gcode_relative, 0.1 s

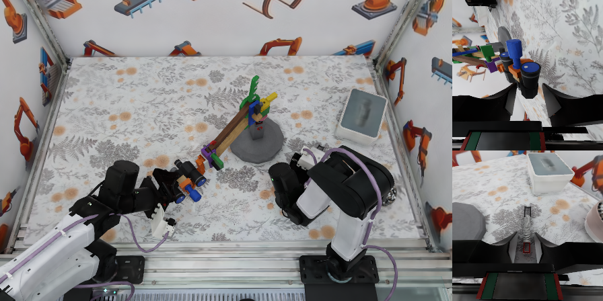R 303 -264 18, 82 -53 -22, -54 -84 2, 40. L 207 141 92, 37 -70 -61, -42 46 -79, 60. Camera -177 -3 948, 50 -1 -87, 0 -100 1

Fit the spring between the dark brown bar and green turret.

T1 G91 G1 X0.0 Y0.0 Z0.0 A0.1 B-0.3 C0.1 S0.0
T2 G91 G1 X0.0 Y0.0 Z0.0 A0.0 B0.0 C0.0 S19.8
